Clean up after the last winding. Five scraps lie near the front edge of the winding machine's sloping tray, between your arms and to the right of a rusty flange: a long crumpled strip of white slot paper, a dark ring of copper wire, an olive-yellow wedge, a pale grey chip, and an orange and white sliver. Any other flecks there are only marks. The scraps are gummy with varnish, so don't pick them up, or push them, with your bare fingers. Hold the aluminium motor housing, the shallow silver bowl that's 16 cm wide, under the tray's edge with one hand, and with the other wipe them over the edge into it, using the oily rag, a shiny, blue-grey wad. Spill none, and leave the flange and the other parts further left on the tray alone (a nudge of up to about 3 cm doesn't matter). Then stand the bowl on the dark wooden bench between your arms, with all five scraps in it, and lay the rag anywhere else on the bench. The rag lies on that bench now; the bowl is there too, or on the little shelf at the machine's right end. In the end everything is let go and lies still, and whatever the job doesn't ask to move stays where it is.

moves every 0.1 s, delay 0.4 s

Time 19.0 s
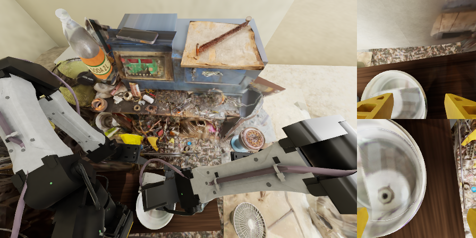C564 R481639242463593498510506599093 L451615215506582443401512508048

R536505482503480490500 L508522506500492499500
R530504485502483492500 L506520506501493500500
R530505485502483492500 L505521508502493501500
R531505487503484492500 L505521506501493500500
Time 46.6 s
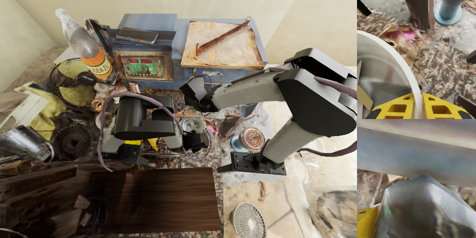C564 R516633348501568573599491507071 L524670301549579538545514412006

R469499508497502502490 L474488510501491497495
R464505507497502502490 L470489510501490498495
R463513501498501502490 L469490510501490499495
R473520497 L471490510501491498495
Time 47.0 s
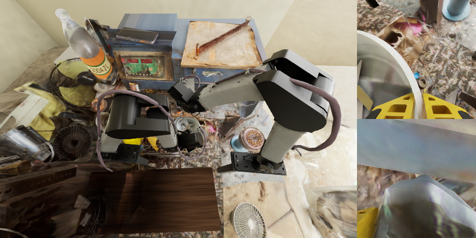C564 R507633348503568573599490505071 L517670302546579541550514415006

R483521499 L474489510501491498495
R493517497 L481490508501493498495
R495514495 L488491506501495498495
R496512490 L492492505501496498495
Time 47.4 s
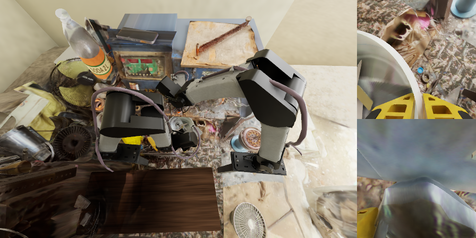C564 R496633352503569572600491504071 L509669304542580543556514418006

R496512487 L492493505502497499495
R495513480 L492493505502497499495
R496515473 L492492504502497499495
R498517467 L494494504
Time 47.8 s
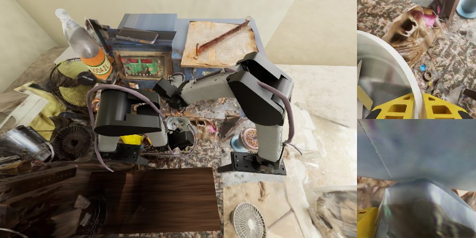C564 R494635353504569572600491503071 L506668305541580545560514421006

R502520463 L496496503
R505519463497501499490 L498499502
R506517464
R507513471
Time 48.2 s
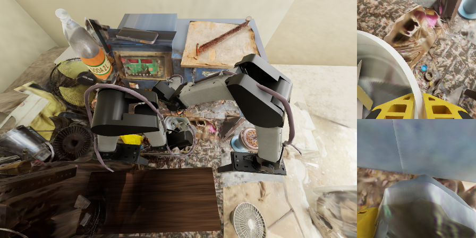C564 R492635349502568573600493503071 L504667305541579546561514422006

R507510478
R508495485
R508485489
R506477492
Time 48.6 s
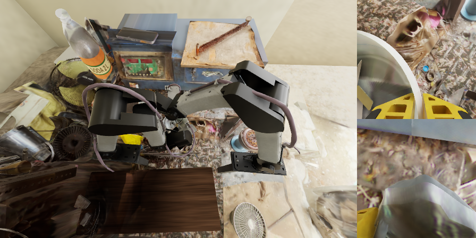C564 R491639340503569572600492504071 L504666306540579547562515423006

R501478495
R498480501501500503490
R497481505502500503490
R497481507502500503490
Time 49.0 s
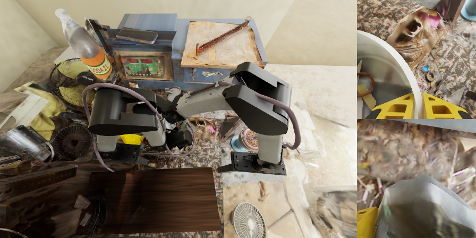C564 R493638337505570571599489503071 L504666306540579547562514423006

R498483505502499503490
R499483506502500503490
R500483507502500503490
R501482509502501503490
